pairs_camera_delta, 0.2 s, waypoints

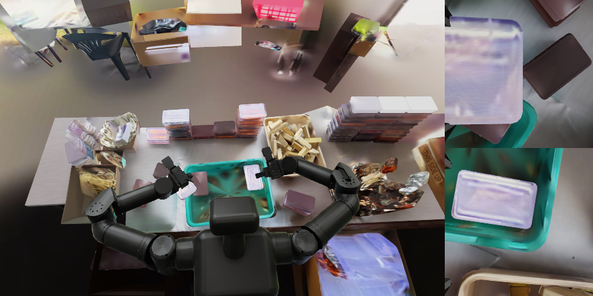R 258 154 1338, -5 26 97, 96 -25 12, 107. L -223 194 1244, -12 31 94, 78 -56 28, 90. Camera 1436, -1 -46 -89

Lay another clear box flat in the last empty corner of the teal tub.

R: position x=+13 y=-2 z=+4 rotation rx=+2.4 ry=-2.0 rz=-0.7 | L: position x=+0 y=+0 z=+0 grip=-16
